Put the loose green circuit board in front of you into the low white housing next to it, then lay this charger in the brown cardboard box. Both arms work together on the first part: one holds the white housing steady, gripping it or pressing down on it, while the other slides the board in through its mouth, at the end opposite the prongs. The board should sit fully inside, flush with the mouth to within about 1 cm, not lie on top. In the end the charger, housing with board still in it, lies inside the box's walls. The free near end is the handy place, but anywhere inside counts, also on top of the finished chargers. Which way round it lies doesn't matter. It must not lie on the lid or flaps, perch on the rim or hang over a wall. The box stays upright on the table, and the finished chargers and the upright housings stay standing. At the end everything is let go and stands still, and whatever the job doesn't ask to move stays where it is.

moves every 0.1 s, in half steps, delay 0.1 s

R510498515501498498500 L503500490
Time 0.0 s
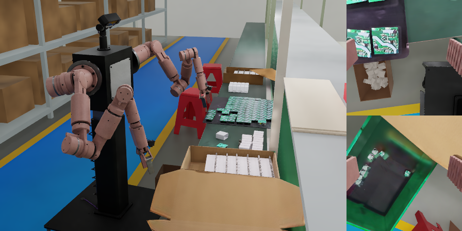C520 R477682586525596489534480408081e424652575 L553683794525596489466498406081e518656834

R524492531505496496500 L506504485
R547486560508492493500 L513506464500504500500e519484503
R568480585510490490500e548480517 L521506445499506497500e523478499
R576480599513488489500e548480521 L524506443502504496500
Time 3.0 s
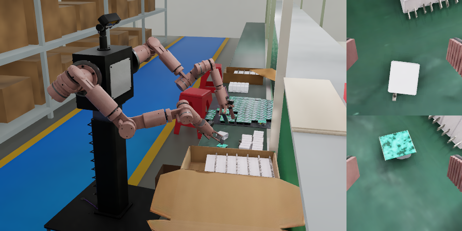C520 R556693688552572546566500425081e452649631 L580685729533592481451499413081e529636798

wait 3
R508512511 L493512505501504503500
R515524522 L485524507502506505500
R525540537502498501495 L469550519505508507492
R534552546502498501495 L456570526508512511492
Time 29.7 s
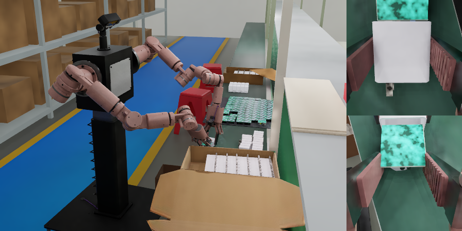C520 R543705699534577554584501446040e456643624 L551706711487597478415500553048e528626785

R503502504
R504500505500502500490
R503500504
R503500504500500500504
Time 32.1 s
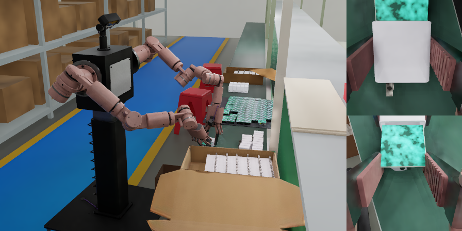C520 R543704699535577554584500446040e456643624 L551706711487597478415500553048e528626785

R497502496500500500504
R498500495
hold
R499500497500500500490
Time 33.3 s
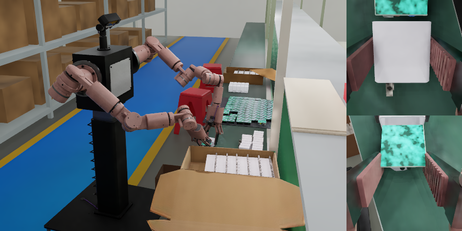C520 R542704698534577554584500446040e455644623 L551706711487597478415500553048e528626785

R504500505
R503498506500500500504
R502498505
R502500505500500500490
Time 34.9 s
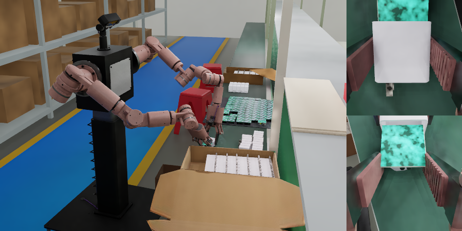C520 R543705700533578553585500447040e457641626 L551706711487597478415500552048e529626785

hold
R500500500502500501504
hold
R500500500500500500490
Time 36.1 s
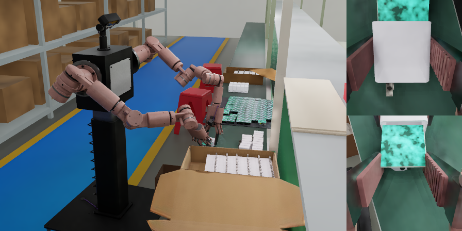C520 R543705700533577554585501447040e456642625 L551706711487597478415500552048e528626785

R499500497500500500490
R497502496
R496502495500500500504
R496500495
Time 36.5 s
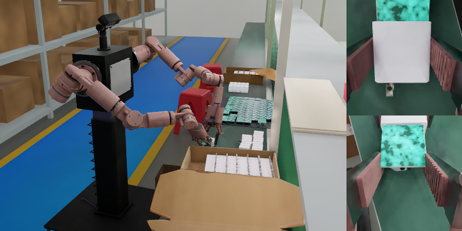C520 R543704700534577554585500447040e456642625 L551706711487597478415500552048e528626785

R497500496500500500490
R498502495
R497502494500500500504
R497500494
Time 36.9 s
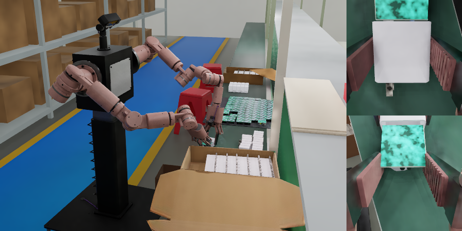C520 R542704699534577554585500447040e456643624 L551706711487597478415500552048e528626785

R499500497500500500490
hold
R498500499500498500504
hold
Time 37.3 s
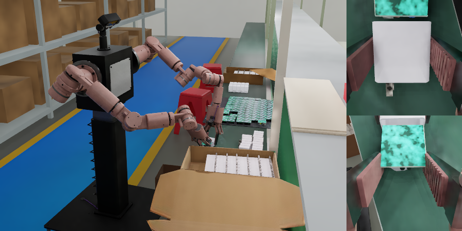C520 R542704698534577555585500447040e455643623 L551706711487597478415500552048e528626785

R500502500500500500490
hold
R500500500501500498504
R501498503505500496500
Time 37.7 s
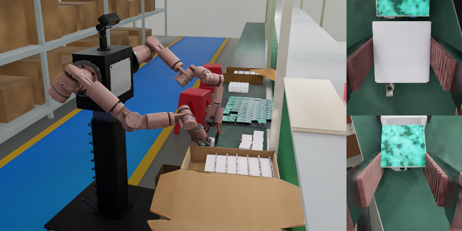C520 R542704698534577555585500447040e455644623 L551706711487597478415500552048e528626785

R501500503505500496490
R504502502504500497490
R502500501503500499504
hold
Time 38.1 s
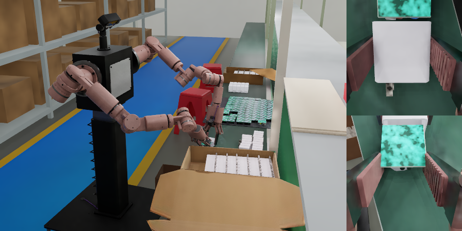C520 R542705699535574557585500447040e454645622 L551706711487597478415500552048e528626785

hold
R502500501501500498490
hold
R501498503500500500504
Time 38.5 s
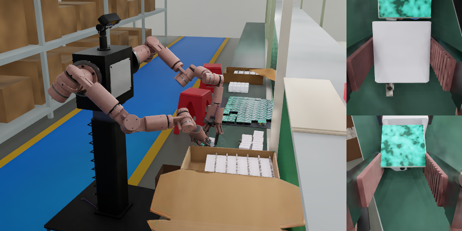C520 R542705699535574557585500447040e454645622 L551706711487597478415500552048e528626785

R503498504
R504496505
R504496505500500500490
R503498504
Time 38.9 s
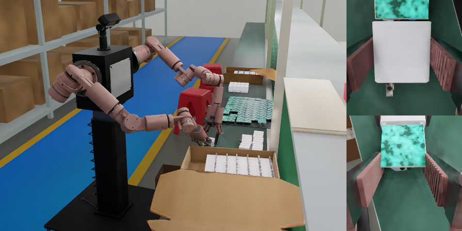C520 R543704699535574557585500447040e454645622 L551706711487597478415500552048e528626785

R502498501500500500504
hold
hold
R500500500501500498490
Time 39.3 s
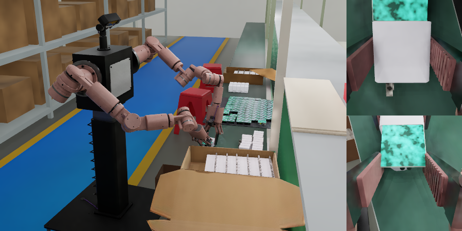C520 R543704699535574557585500447040e455644623 L551706711487597478415500552048e528626785

hold
R500502500500500500504
hold
hold
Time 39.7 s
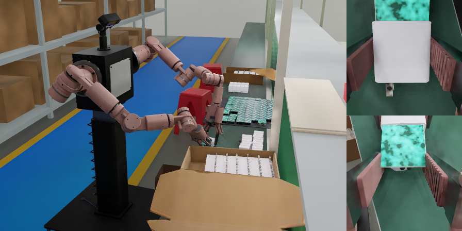C520 R543704699535574557585500447040e454645623 L551706711487597478415500552048e528626785

R500500500500500500490
R500502500
R500504500500500500504
R499502502
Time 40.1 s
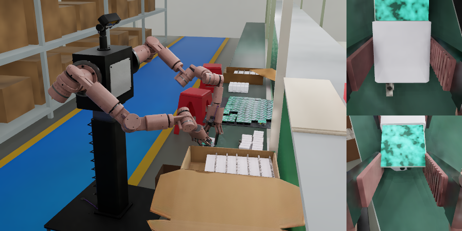C520 R543704699535574557585500447040e455645623 L551706711487597478415500552048e528626785

R501502503
R504500502500500500490
R503500504
R503500504500500500504
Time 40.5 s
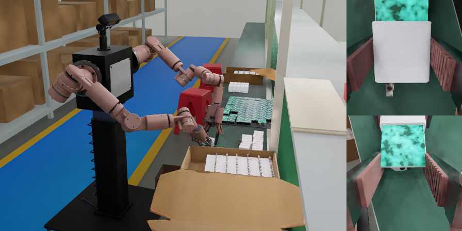C520 R543704700535574557585500447040e455644623 L551706711487597478415500552048e528626785

R502502505
R502500505500500500490
R503500504
R503500504500500500504
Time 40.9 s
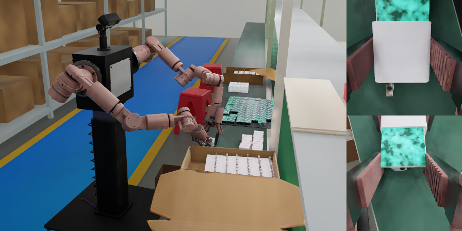C520 R544704701535574557585500447040e455644624 L551706711487597478415500552048e528626785

R502500505
R502500505502500501490
hold
R502502501500500500504
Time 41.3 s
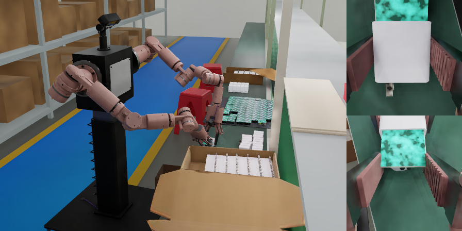C520 R544705701535574557585500447040e455644625 L551706711487597478415500552048e528626785

hold
R500500500500500500490
hold
R500500500500500500504
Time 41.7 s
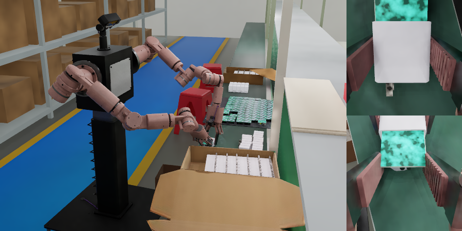C520 R544705701535574557585500447040e455643626 L551706711487597478415500552048e528626785

R502500505
R504500509500500500490
R507500513
R509500516500500500504
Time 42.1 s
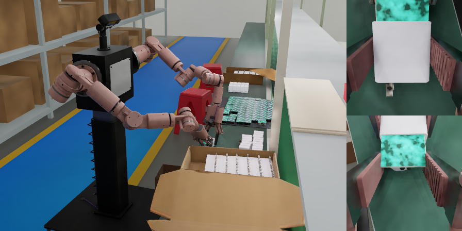C520 R545704703535574557585501447040e456643627 L551706711487597478415500552048e528626785

R508500514
R505498507
R501500503500500500514
R499500502500500500513
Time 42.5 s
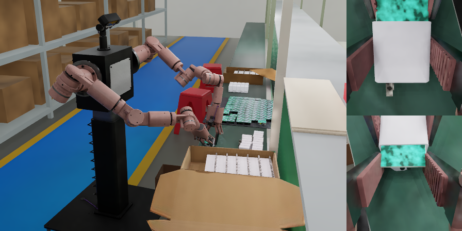C520 R546704705535574557585501447041e457641630 L551706711487597478415500552048e528626785

R500500500500500500509
hold
hold
hold
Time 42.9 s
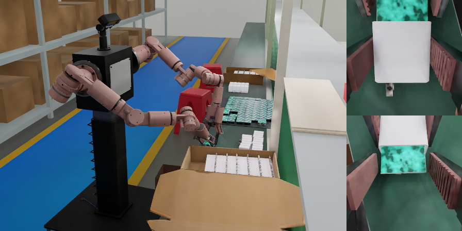C520 R546704705535574557585500447051e457641629 L551706711487597478415500552048e528626785

hold
R495500493
R492500486
R489502478
R487502474
R489502478
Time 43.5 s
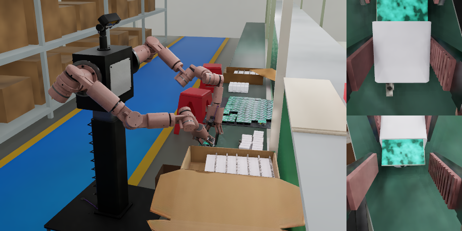C520 R545704702536573558585500447051e456643626 L551706711487597478415500552048e528626785

R494502485
R497500494500498500471
R498500499500498500471
R500500500500500500480
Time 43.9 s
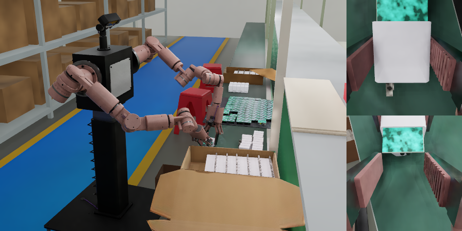C520 R543704700536573558585500448034e455645623 L551706711487597478415500552048e528626785

hold
hold
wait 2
R504500505
R506500510
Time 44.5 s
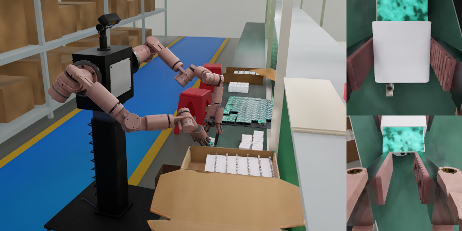C520 R543704700535574558585500448022e455644624 L551706711487597478415500552048e528626785

R510498515
R513498518
R510498519
R510500519
